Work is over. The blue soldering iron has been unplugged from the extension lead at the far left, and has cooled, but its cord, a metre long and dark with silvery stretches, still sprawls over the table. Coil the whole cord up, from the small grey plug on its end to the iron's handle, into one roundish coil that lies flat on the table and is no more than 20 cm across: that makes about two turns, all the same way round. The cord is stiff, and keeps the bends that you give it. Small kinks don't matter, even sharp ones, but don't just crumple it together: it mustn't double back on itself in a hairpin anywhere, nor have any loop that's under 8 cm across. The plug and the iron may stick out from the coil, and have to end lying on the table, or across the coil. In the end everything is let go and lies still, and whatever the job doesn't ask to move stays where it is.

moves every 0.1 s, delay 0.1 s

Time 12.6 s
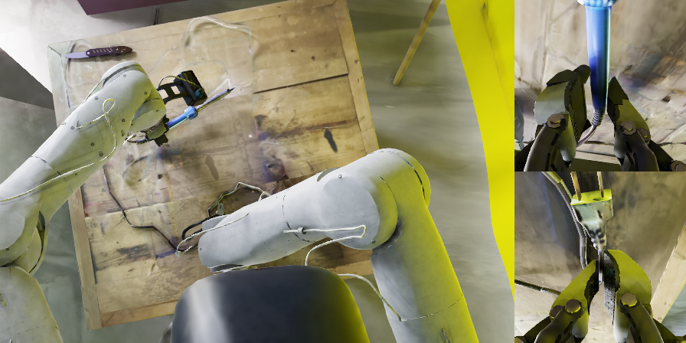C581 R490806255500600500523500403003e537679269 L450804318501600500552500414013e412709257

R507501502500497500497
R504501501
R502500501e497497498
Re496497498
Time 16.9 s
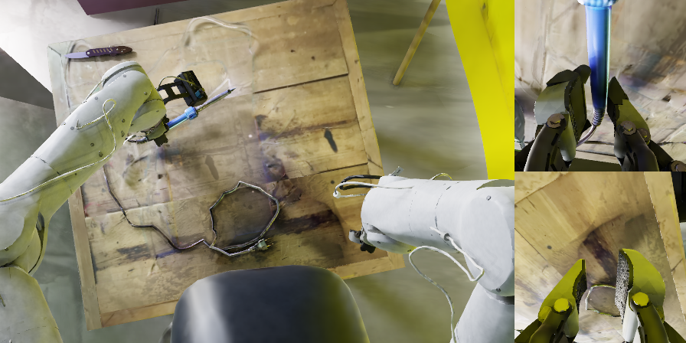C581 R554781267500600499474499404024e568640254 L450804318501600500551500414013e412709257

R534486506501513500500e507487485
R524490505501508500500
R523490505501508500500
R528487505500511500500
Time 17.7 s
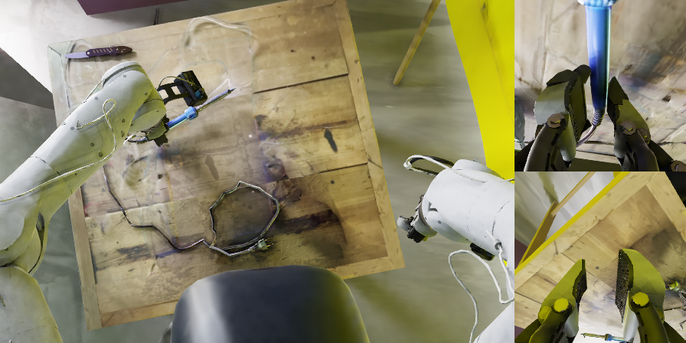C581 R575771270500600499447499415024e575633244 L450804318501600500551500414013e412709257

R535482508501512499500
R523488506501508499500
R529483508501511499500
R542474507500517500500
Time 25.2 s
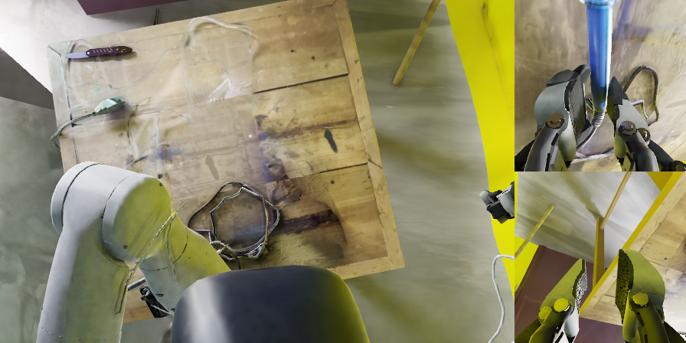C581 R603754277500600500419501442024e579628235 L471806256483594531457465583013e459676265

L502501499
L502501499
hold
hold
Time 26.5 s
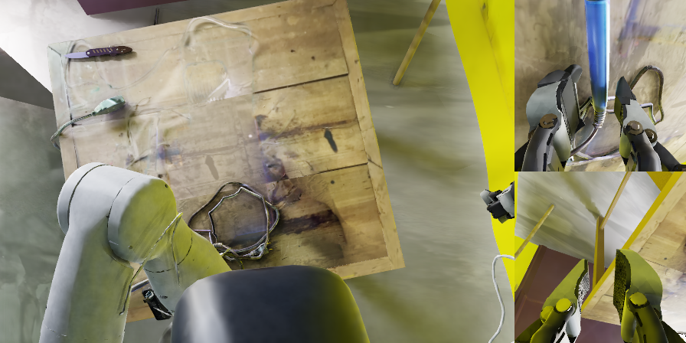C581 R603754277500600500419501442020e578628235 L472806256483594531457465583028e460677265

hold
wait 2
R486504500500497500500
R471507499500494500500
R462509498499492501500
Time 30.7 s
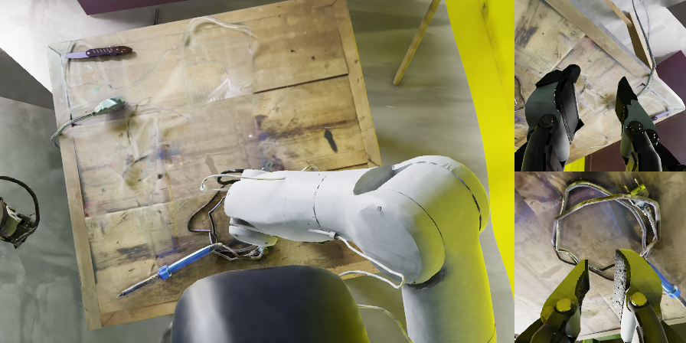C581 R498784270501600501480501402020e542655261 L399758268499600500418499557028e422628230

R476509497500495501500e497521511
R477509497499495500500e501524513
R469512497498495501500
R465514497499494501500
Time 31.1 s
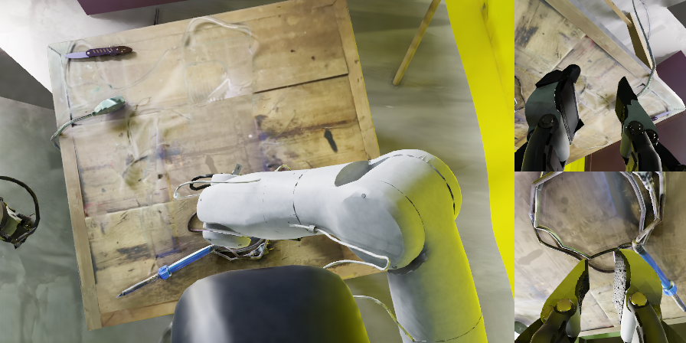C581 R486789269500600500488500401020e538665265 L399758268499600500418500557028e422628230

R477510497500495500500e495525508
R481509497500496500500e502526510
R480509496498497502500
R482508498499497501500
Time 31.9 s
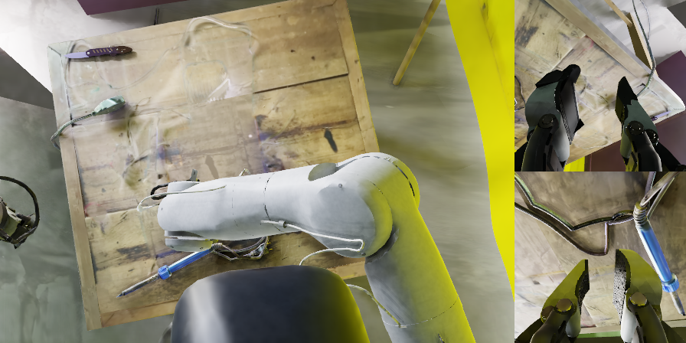C581 R474795267500600501498501400020e533678267 L399758267499600500418500557028e422628230

R492503498499499501500 Le505500503
R492503499 Le505500503
R493504499500498500500e500512502
R495503499e502511503
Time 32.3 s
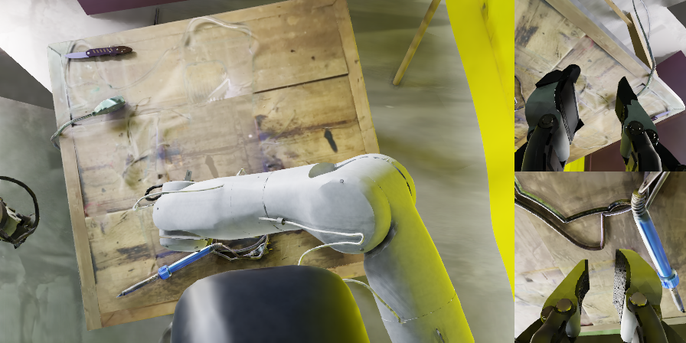C581 R472796267501600501500501400020e533682268 L399758267499600500418500557028e423628231

R497502498
hold
hold
hold
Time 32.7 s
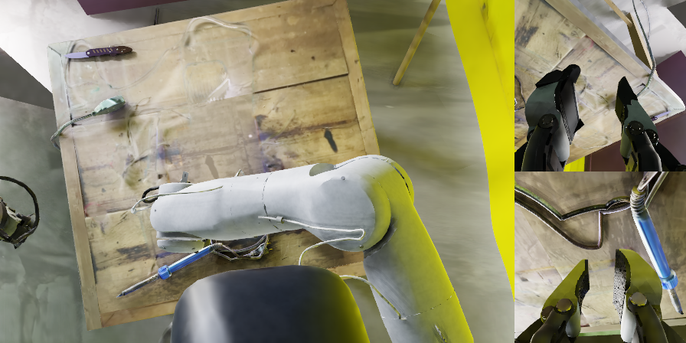C581 R471796267500600500500500400020e533685268 L399758268499600500418500557028e423628231

hold
R499509500
R499517499
R500519497
R500516497
R500513498
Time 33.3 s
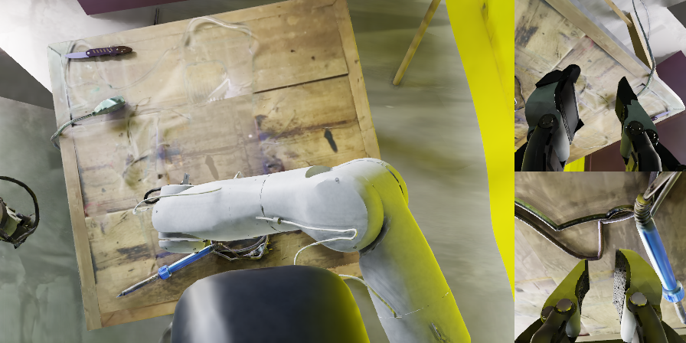C581 R471802267500600500500500400020e532688268 L399758268499600500418500557028e423628231

R500510498
R500507499
R500506499
R500507499
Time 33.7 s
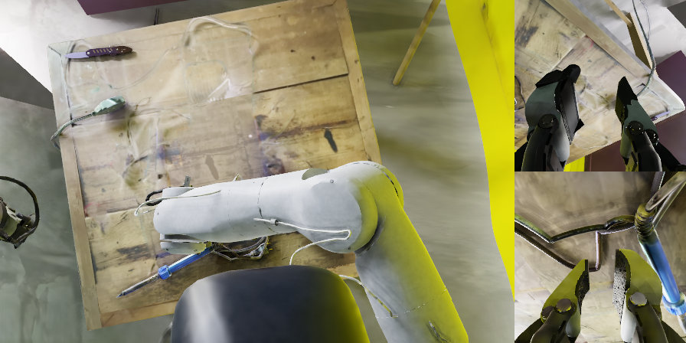C581 R471805266500600500499500400020e531691268 L399758268499600500418500557028e423628231

R500508499
R500508500
R500505499
R500502499
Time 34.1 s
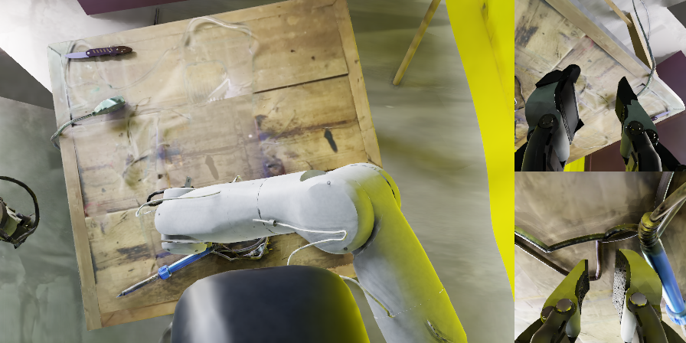C581 R471808266500600500499500400020e531692267 L399758268499600500418500557028e423628231

hold
hold
hold
R499501499500500500480
R499501499500500500480
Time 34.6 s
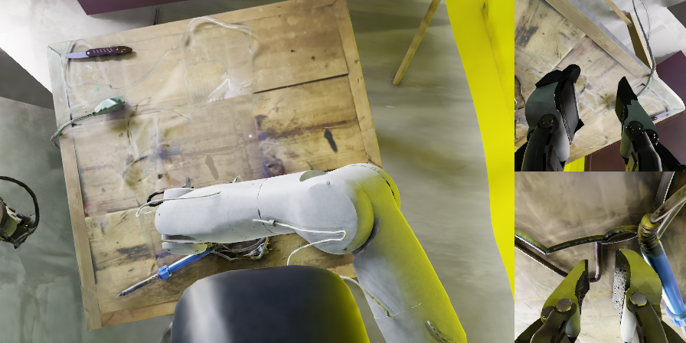C581 R471808266500600500499500400009e531692267 L399758268499600500418500557028e423628231

R500500500500500500491
hold
hold
hold
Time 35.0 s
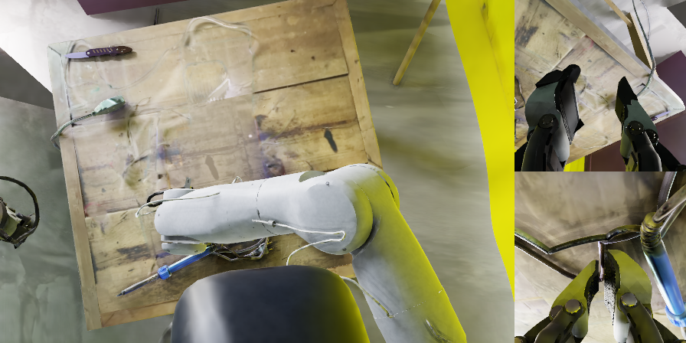C581 R471808266500600500499500400004e531693267 L399758268499600500418500557028e423628231

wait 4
R500500500500508500497
R501500501500516500497
R501500500499519500497
R501500499499519500497
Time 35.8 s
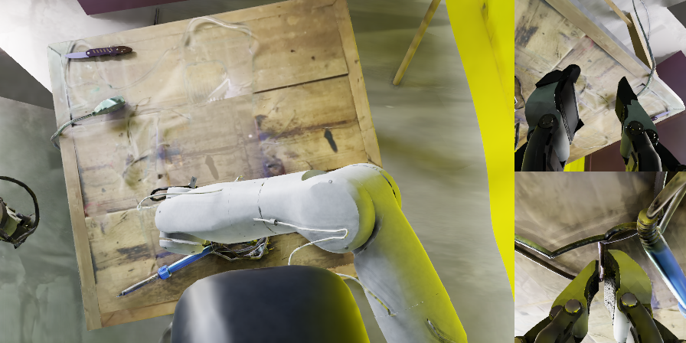C581 R471808267500600501481501402004e532694268 L399758268499600500418500557028e423628231

R501500498499518500497
R500500498499518501497e513515504
R500500498499519501497e515518504
R500501497498519500497
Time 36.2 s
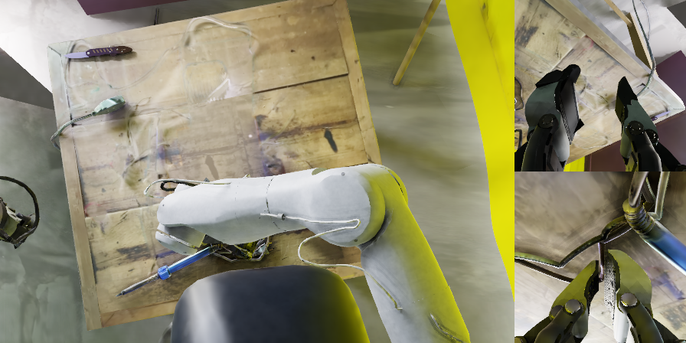C581 R472808268500600502455502411004e536697269 L399758268499600500418500557028e423628231

R500501497498519500497
R500500499499519501497
R500500499499511501497
R499500497
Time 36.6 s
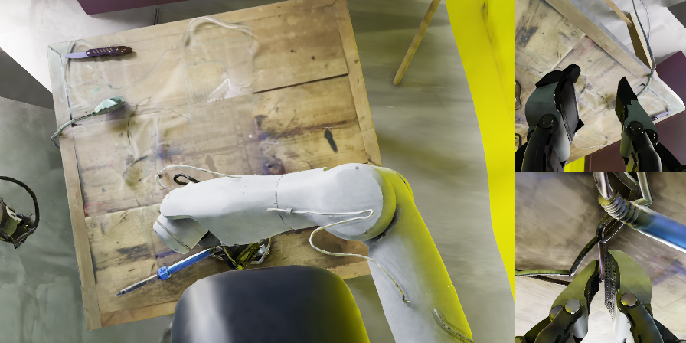C581 R472808268500600501435500424004e539701270 L399758268499600500418500557028e423628231

R499500497
R499500498
R499500498
R500500498
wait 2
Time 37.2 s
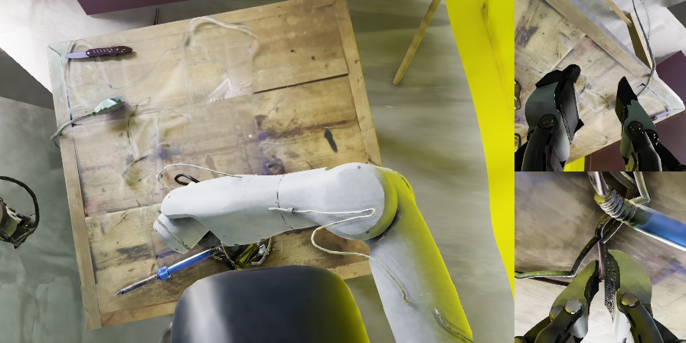C581 R472808268500600500435500424004e539702270 L399758268499600500418500557028e423628231

hold
R500500499500500500514
R500500499500500500511
R500500500500500500507
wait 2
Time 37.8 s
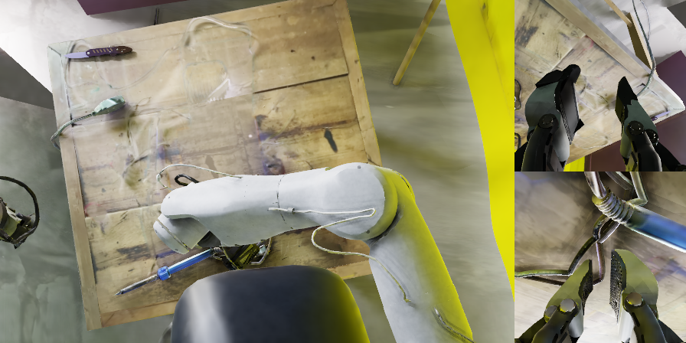C581 R472808268500600500435500424014e540700271 L399758268499600500418500557028e423628231

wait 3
R500478500
R500456500
R504447503
R511449504
R524466504501498500500
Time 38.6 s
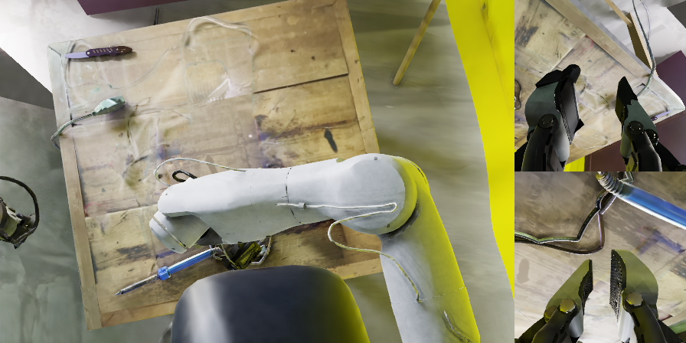C581 R474790267500600499435500424014e545691273 L399758268499600500418500557028e423628231

R532482504501497500500
R536491503501496500500
R536493504501496500500
R538494503500495500500e529480499
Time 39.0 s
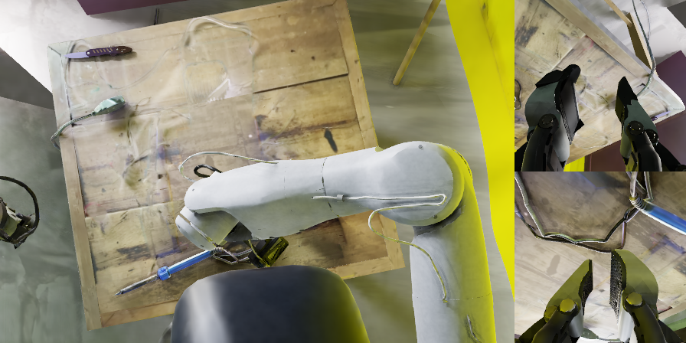C581 R487785268500600500439500421014e556682274 L399758268499600500418500557028e423628231

R537495504500495500500e528480497
R538494504501496499500
R537494503501496500500
R537493503501495500500
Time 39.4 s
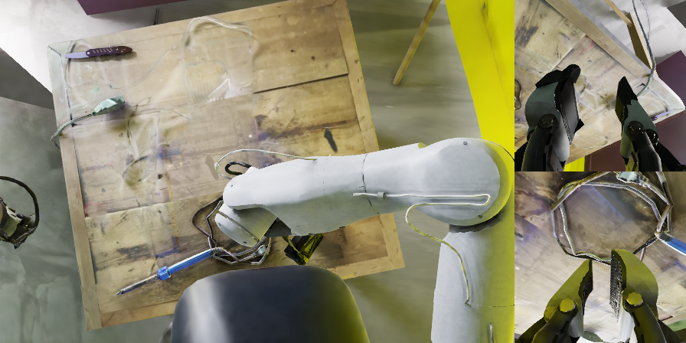C581 R504782270500600500446500416014e570675273 L399758268499600500418500557028e423628231

R537491503501495500500
R536490503500496500500
R536489503500496500500
R536488503501496500500
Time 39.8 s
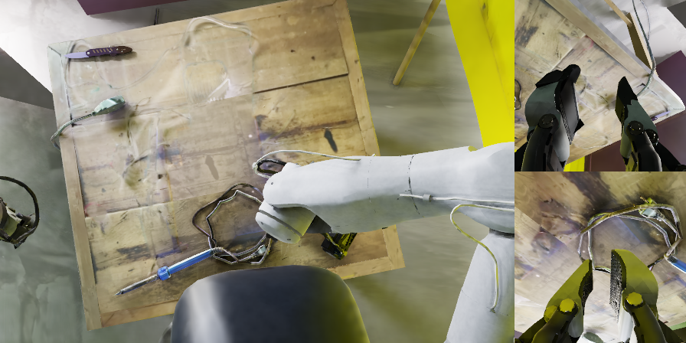C581 R518779271500600500452500412014e583669269 L399758268499600500418500557028e423628231

R536487502501496500500
R535486502500496500500
R535485503500496500500e523477478
R534485503501496500500e521475476
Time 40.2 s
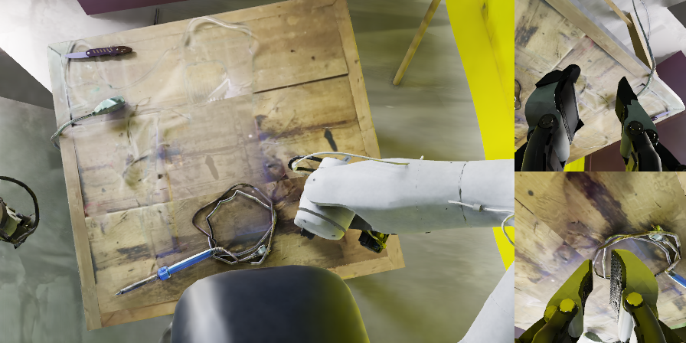C581 R530774271500600499458499409014e593663263 L399758268499600500418500557028e423628231

R532485504502496499500
R520490503
R516491502500498500500
R516491500e505484485
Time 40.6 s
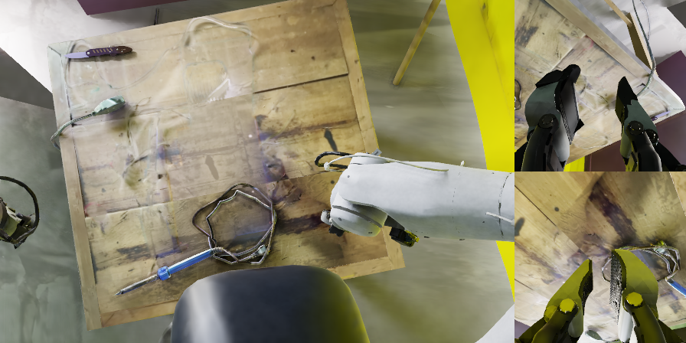C581 R540770273500600499463500407014e599657256 L399758268499600500418500557028e423628231

R516492502501498500500e502482485
R513493502
R510494501
R508495501500499500500
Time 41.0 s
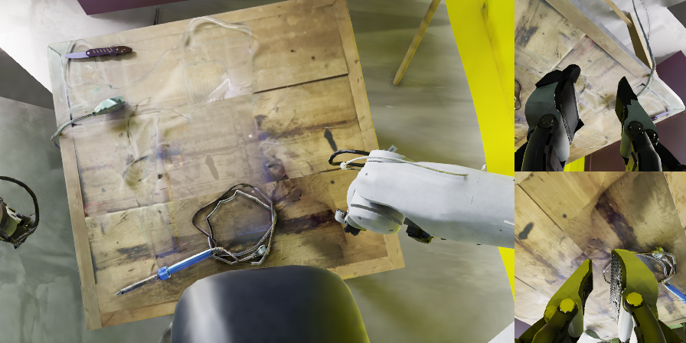C581 R545767273500600500464500407014e601652251 L399758268499600500418500557028e423628231

R507496501e496488493
R507496501501499500500e493485493
R508496501
R507496500500498500500
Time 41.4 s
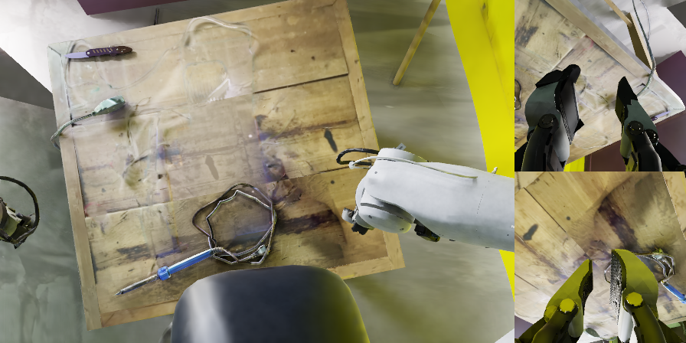C581 R548766273500600500465500406014e601649249 L399758268499600500418500557028e423628231

R504498501
R502499501e493492498
Re492492499
R502499501
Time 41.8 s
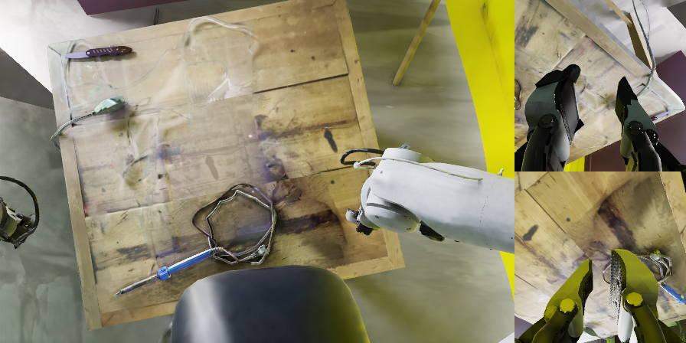C581 R548765273500600500467500406014e600648247 L399758268499600500418500557028e423628231

hold
hold
hold
hold
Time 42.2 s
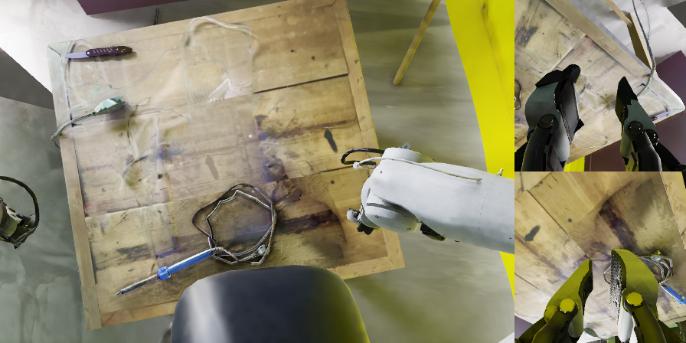C581 R549765273500600500467500406014e600647247 L399758268499600500418500557028e423628231

hold
hold
hold
hold
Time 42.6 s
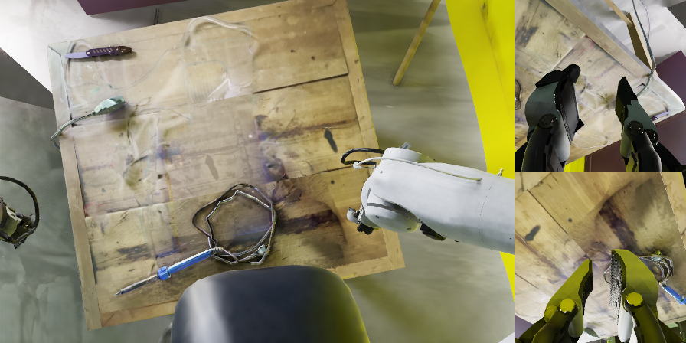C581 R549765273500600500467500406014e600647247 L399758268499600500418500557028e423628231

hold
hold
hold
hold
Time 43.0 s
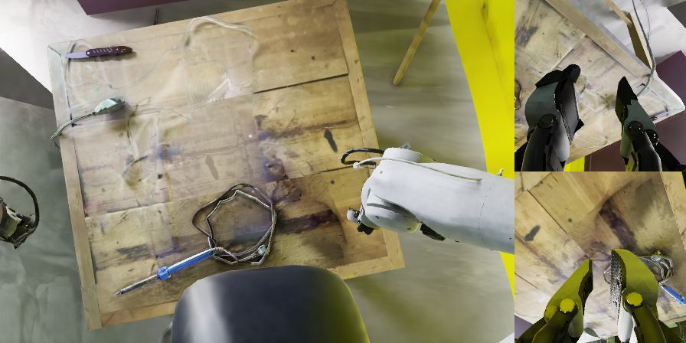C581 R549765273500600500467500406014e600647247 L399758268499600500418500557028e423628231

done
